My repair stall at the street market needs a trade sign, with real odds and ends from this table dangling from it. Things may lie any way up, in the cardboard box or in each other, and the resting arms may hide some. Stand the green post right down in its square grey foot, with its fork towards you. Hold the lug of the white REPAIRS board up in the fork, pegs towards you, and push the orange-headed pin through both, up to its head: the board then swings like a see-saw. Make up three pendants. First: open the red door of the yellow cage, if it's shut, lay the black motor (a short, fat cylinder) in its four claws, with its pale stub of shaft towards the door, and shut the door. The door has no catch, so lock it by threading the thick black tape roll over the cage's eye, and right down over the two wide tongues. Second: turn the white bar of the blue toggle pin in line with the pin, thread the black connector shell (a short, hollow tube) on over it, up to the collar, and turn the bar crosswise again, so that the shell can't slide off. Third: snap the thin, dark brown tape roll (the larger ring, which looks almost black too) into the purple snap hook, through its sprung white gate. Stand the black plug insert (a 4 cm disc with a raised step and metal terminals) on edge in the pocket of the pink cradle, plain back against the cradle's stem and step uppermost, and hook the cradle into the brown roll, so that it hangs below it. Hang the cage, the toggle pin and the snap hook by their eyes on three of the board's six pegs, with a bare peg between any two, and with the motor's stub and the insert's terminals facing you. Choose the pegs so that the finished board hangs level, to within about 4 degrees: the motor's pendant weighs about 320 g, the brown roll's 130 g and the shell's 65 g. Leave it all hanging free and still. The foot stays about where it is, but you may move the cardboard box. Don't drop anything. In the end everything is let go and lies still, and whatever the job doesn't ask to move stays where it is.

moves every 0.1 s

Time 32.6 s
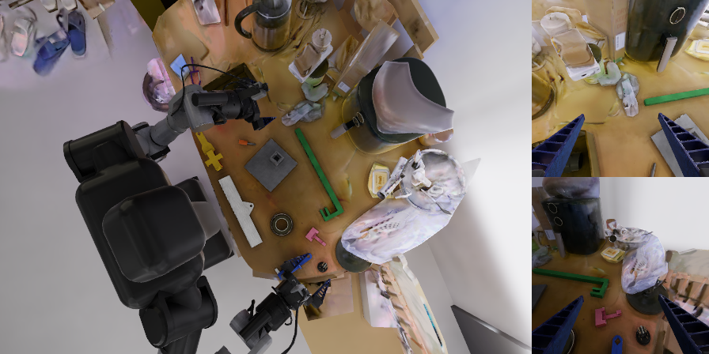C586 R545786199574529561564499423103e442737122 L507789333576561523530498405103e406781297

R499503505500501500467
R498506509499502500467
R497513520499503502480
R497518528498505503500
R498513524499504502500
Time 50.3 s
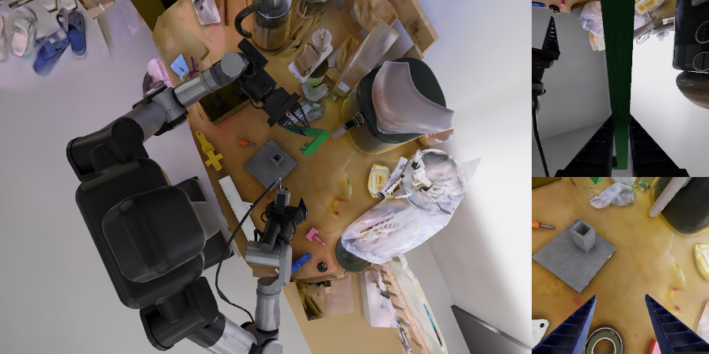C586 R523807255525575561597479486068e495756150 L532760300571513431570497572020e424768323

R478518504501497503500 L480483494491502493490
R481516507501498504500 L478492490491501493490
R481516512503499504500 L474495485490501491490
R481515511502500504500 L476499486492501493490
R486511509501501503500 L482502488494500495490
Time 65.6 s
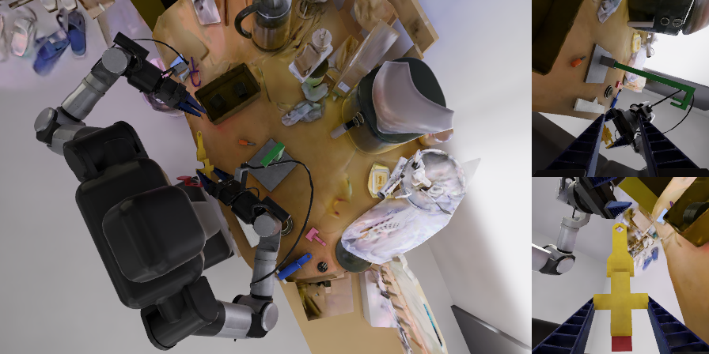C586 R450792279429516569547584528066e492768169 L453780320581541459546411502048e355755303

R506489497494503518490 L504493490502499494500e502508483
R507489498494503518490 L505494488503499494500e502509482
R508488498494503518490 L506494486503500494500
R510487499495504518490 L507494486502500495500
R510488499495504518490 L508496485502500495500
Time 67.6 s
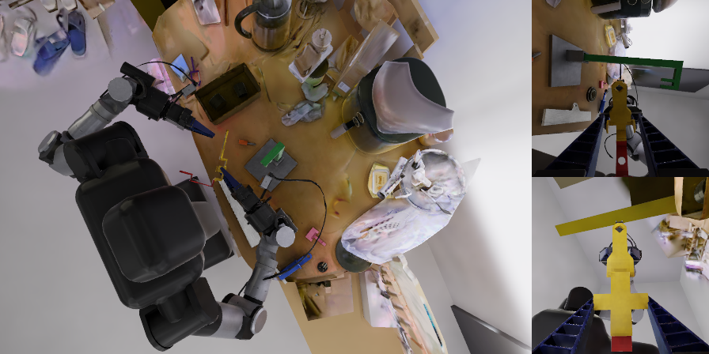C586 R466777278443480580475597506066e484772167 L462774302588525460525403494048e355759287

hold
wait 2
L505503497
L511505495500499501500
L515504493
L514503494
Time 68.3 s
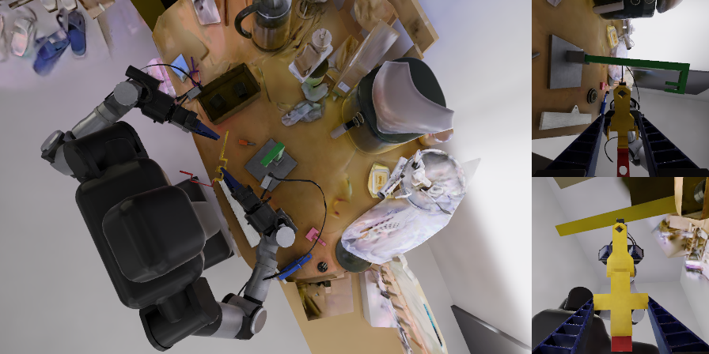C586 R466777278444480580475597506066e484772167 L466776300588527461526404494048e356760288

L511502495
L509501496500499499500e498498503
L508501497e497497504
L504502497
L504502498
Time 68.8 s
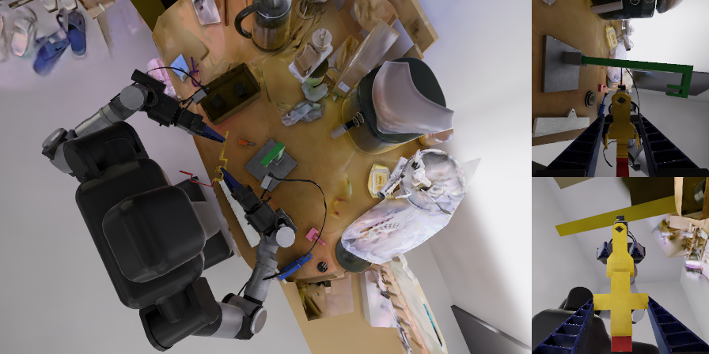C586 R466777278444480580475597506066e484772167 L470777298589526462526404494048e357761289

L505501498
L506501497
L505501498
L503500499
Le498498503
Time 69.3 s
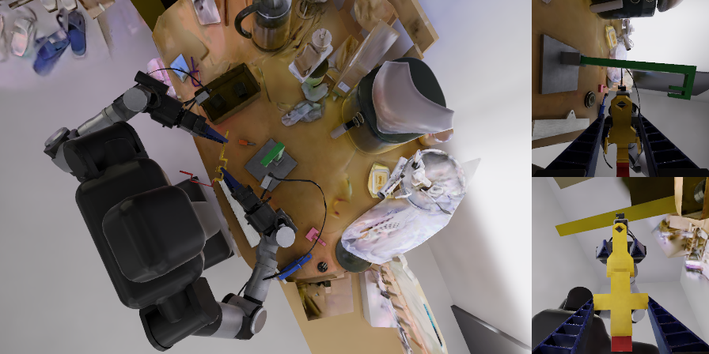C586 R466777278444480580475597506066e484772167 L472777298589526462526403494048e358762289

Le497497503
hold
hold
hold
L500500500500500500460
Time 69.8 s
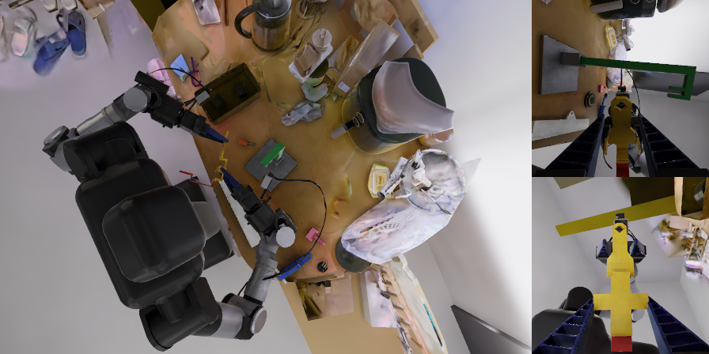C586 R466777278444480580475597506066e484772167 L472777298589526462525403494042e357761290

L500500500500500500460
L500500500500500500465
L500500500500500500477
L500500500500500500477
L500500500500500500477
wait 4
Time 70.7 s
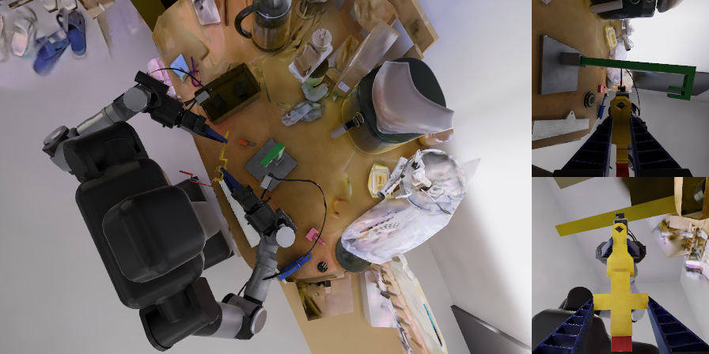C586 R466777278443480580475597506066e484772167 L472777298589526462525403494024e357761290

R500500500500500500524
R500500500500500500524
R500500500500500500520
hold
hold
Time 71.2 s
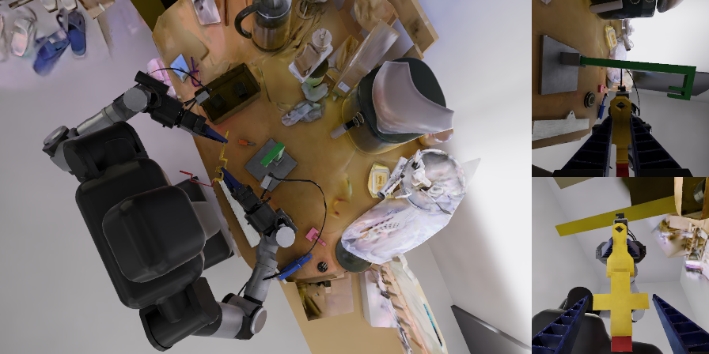C586 R466777278443480580475597506088e484772166 L472777298589526462525403494024e357761290

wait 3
R500500499
R501500492
R503501486
R508502478500502500500
R512501474500503500500
R519500475500505500500 L499504501501500504490
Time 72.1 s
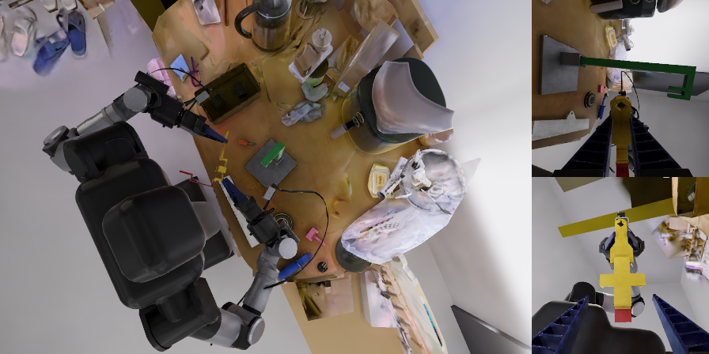C586 R470777269446480582474596507088e482770159 L472778298588527462527404494024e357761291

R524497480500507499500 L499508502502500506490
R528495484500509499500 L498514504503501510490
R531493487500511500500 L497519505504502514490
R532492488500511500500 L498521506506503516490
R531492488500511499500 L498522506506503517490
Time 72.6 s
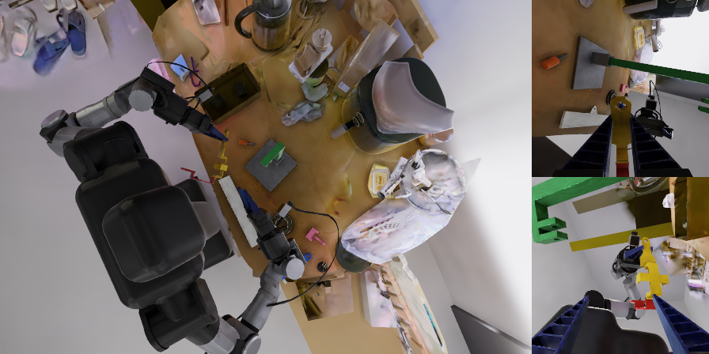C586 R485774261461480590476596511088e480766150 L470788301578550463549414487024e358758303

R532493489500511499500e489497489 L497523506506503517490
R532493488500511500500e489498491 L496523506506503517490
R532492488500511500500 L497523505506503518490
R532492488500511500500 L497523506506503518490
R532493488500511500500 L497523506506503517490
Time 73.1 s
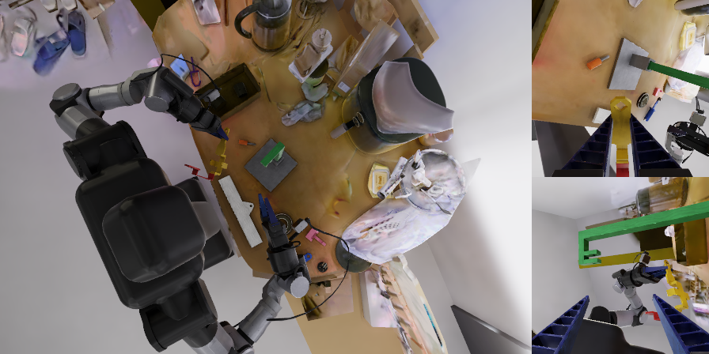C586 R501770255479480596478596516088e476764145 L468800304556576467573436476024e367756321

R532493488500511499500 L497524507506502518490
R532493488500511499500 L497524507505502518490
R532492488500511500500 L497524508505503517490
R531492488500511500500 L497524508506503518490
R531492489500510499500 L497524508506502518490
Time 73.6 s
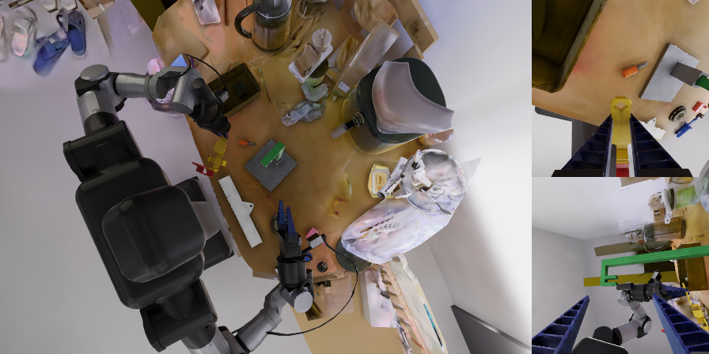C586 R518767249499479598482596520088e473763142 L466813308526593474589466468024e385756334

R532493488499510499500 L498523508506502518490
R533493488499511500500 L497524508505502518490
R529494489500510500500e493503500 L499521506504502516490
R524494491500508500500e494504502 L498518505504502514490e535494510
R517496493500506500500 L499512503503501510490e525489512
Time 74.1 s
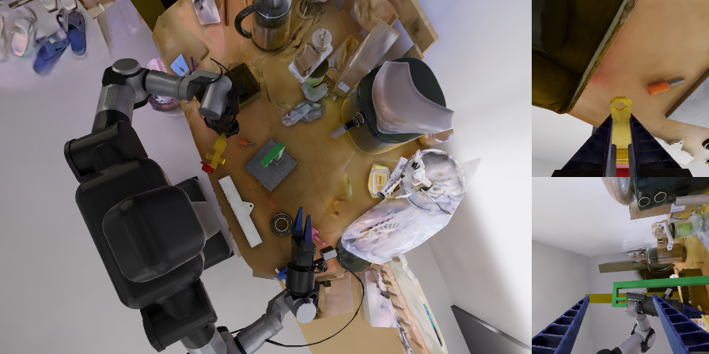C586 R532763244515480597486596522088e471763141 L464824311498598482593495464024e403756338

R511498496500504500500 L499507504503501506490
R504499499 L500507502
L500508501
L501511499e502494505
L500512499e502493505
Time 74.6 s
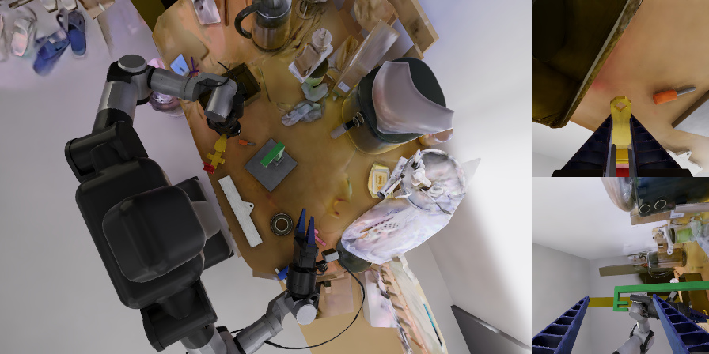C586 R534763243517480596486596523088e471763141 L464828312494598483593499463024e406754340

L500510502
L500508500
L501507499
L501506499
L501506499
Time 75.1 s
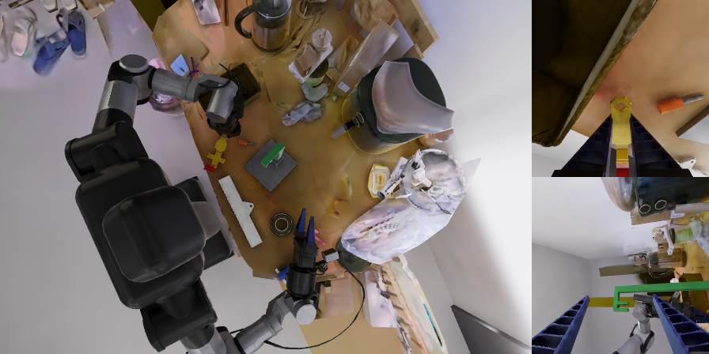C586 R534763243517480596486596523088e471763141 L464832312494599484593499463024e407754340

L500506499
L500505499e501497502
L500504499e502497503
L501501501
hold
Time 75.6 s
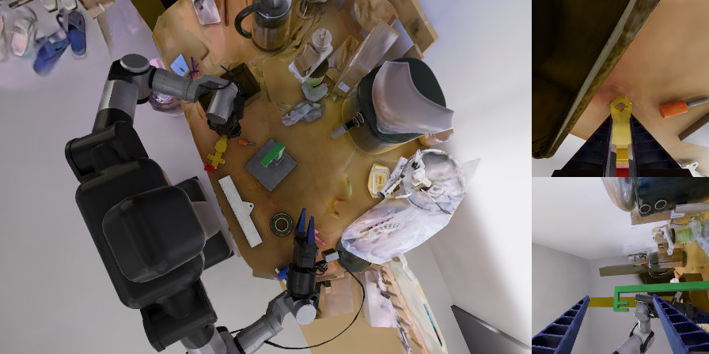C586 R534763243517480596486596523088e471763141 L464834312494598484593499463024e407754340

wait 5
L500500500500500500520
L500500500500500500520
L500500500500500500517
hold
hold
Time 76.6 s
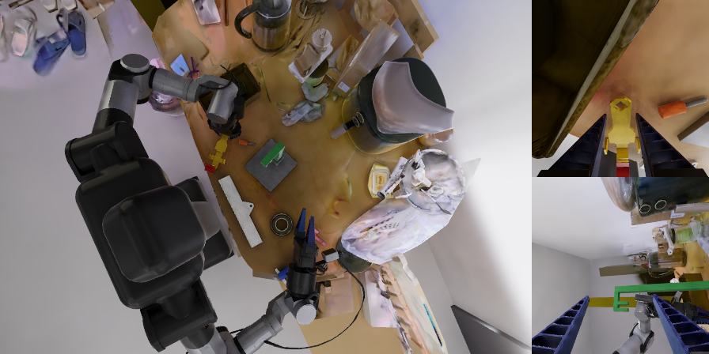C586 R534763243517480596486596523088e471763141 L464834312494598484593499463042e407754341

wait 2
L500499500
L500498500
L499490498
L498482496
L497472491500500500500
L495464488499499500500
L492459482499496500500
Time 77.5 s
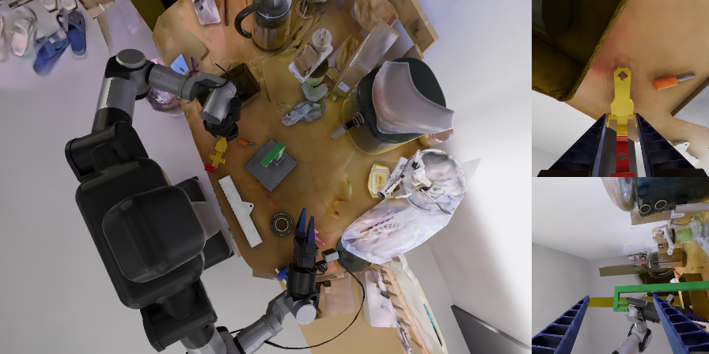C586 R534763243517480596486596523088e471763141 L461821307493598482594500466042e406750343

L488458479499494501500e499479512
L487456481498491502500e499473515
L488456489498487503500
L493461506500484503500
L497466521501483502500
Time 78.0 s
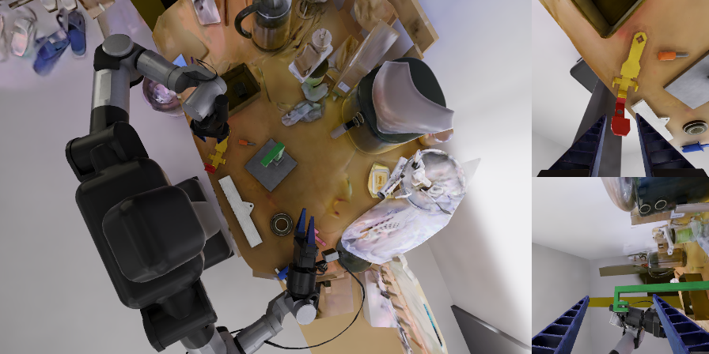C586 R534763243517480596486596523088e471763141 L456800303493597478599505489042e404738349

L500477530501483502500e484462511
L502486534501484502500e485463509
L502492529501488502500
L501497529501487502500
L501500533500484503500
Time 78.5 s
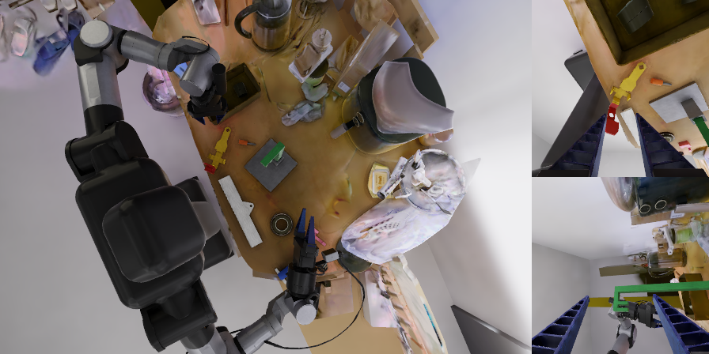C586 R534763243517480596486596523088e471763141 L456794319495597477598509515042e397725352

L501500528500487502500
L500504527500487502500
L499507531500485503500
L499506526500488503500e497493501
L500509524500488503500e500496501
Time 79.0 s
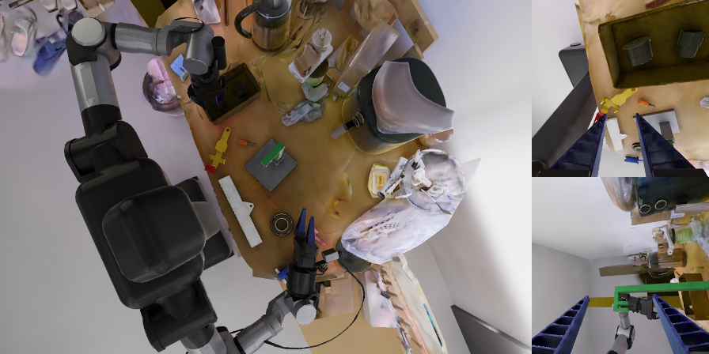C586 R534763243517480596486596523088e471763141 L456796332495597476592514538042e394723352

L500514529501485504500
L500512523501488503500
L501514518500489504500
L501518519500488505500
L499518519501489506500
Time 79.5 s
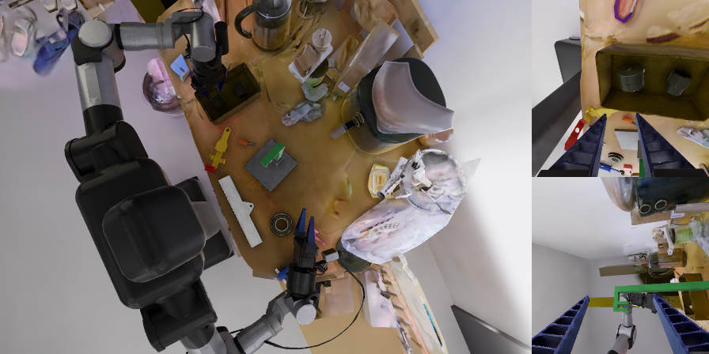C586 R534763243517480596486596523088e471763141 L456804344493597476579520558042e397726352

L500515514501492505500
L501514510501494504500
L500512507500495504500
L500509505500496503500
L500507505501497502500
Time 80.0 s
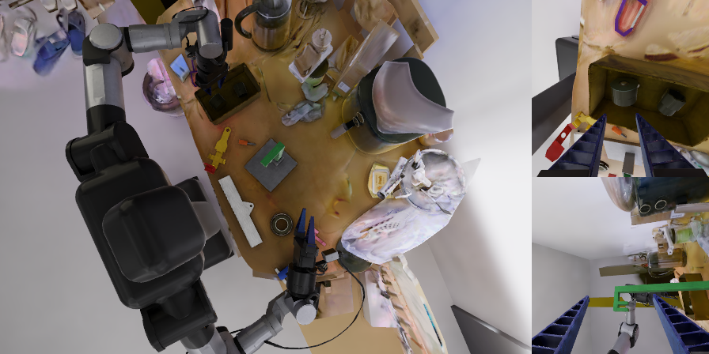C586 R534763243517480596486596523088e471763141 L457810349489597477572524565042e401730352

L500506504501498502500
L500506503500498502500
L500506502500498502500
L499506503500498502500e505497501
L500505502e505497501
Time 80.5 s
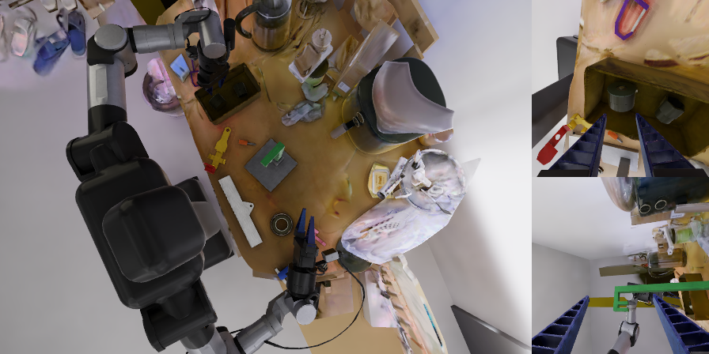C586 R534763243517480596486596523088e471763141 L457812350487596476569526568042e403731352

L500503503
hold
hold
hold
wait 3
L499504498501500500525
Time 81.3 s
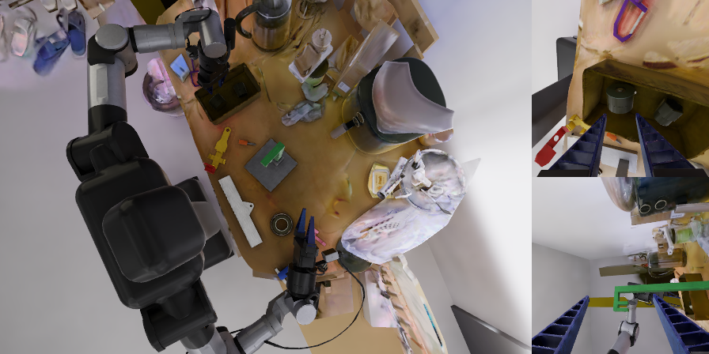C586 R534763243517480596486596523088e471763141 L457813351487596477568525568047e403731352

L498508497502500499525
L495516493503501498514
L493521493504502497500
L493523493
L495520495
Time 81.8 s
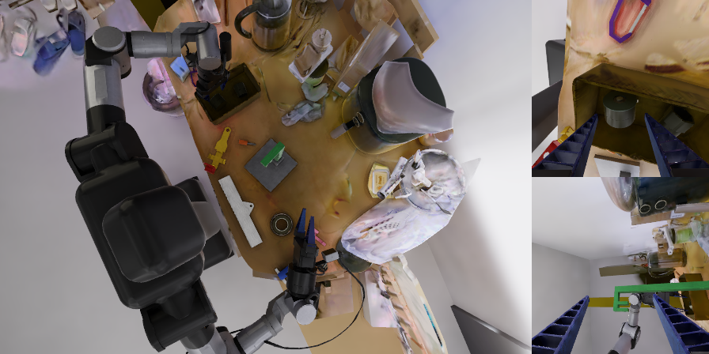C586 R534763243517480596486596523088e471763141 L455822348491598482571519568066e400733351

L497517495
L498509498
L498507498
L498508499
L498509498
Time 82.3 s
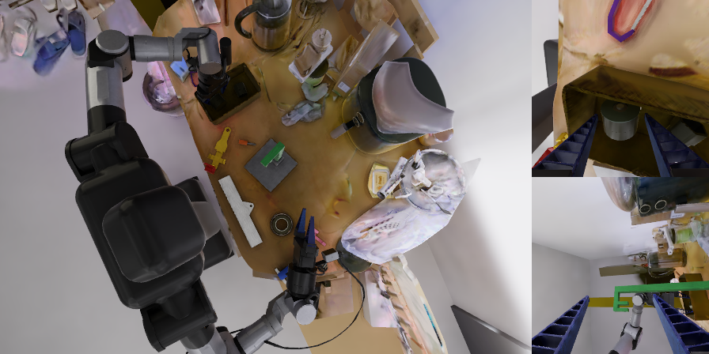C586 R534763243517480596486596523088e471763141 L455827347491598482571520568066e400736350

L498508499
L498507498
L498504499
L499504499
L499505499
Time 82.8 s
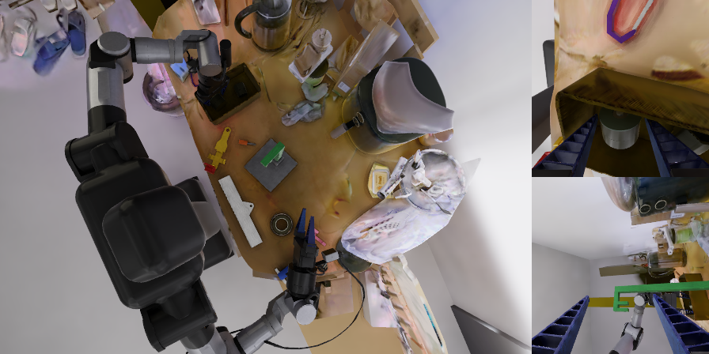C586 R534763243517480596486596523088e471763141 L455830346490598482571520568066e400737349

L499505498
L499503499
L499501500
hold
hold
hold
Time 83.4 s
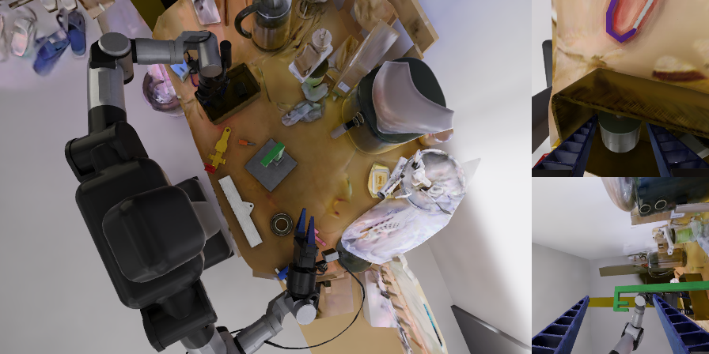C586 R534763243517480596486596523088e471763141 L454831346490598482571520568066e400738349

L499500500500500500460
L499500500500500500460
L499500500500500500460
L499500500500500500460
L499500500500500500460
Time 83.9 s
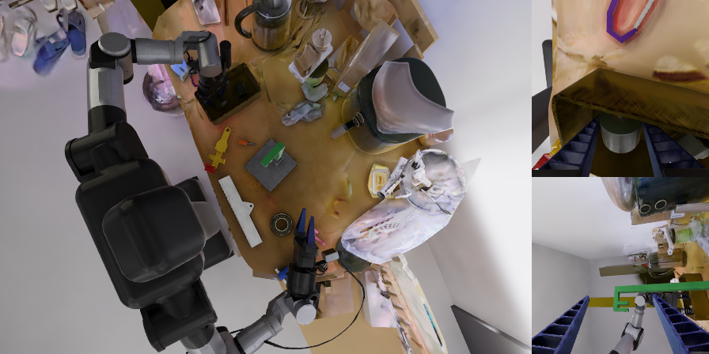C586 R534763243517480596486596523088e471763141 L454831346491598482570520568056e400737349

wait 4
L500495501
L501490502
L504480504
L506472505
L506476506
